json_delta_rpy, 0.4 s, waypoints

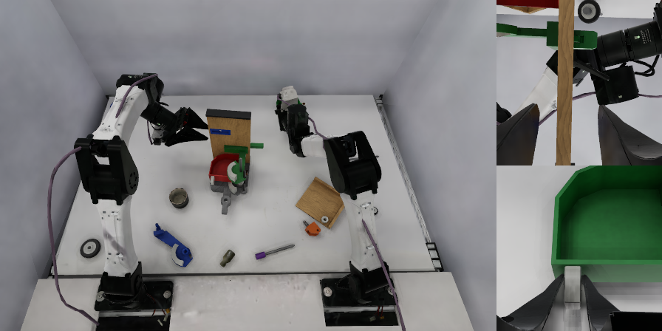R 619 -149 42, 95 15 -29, 21 -96 17, 10. L 422 125 183, -8 -71 -70, 100 -8 -4, 40. Camera -109 9 852, 53 -2 -85, -2 -100 1

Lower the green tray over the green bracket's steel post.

{"right": {"position": {"x": 4.0, "y": -0.1, "z": 46.0}, "rotation": {"roll": 0.5, "pitch": -2.6, "yaw": 0.1}, "grip": 0.00}, "left": {"position": {"x": -0.1, "y": -0.3, "z": 0.1}, "rotation": {"roll": 0.5, "pitch": -0.6, "yaw": 0.4}}}
